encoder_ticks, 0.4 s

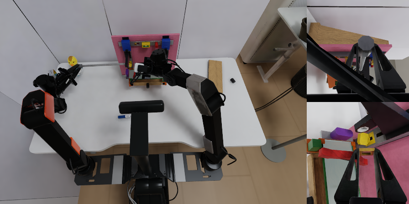R joints 38 117 -90 -7 15 -55, 426 37 180, 55 76 -35, 70 -19 68, 19. L joints 19 104 -38 -72 -49 -94, 432 337 188, 86 -50 1, 1 2 100, 19. Camera -147 -32 806, 49 -1 -87, -5 -100 -1
2479,3385,1019,1969,2223,1417,19,2264,3228,1619,1228,1494,975,19

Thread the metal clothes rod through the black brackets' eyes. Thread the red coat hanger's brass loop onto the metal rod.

2478,3385,1018,1970,2224,1417,7,2262,3235,1627,1210,1496,976,6
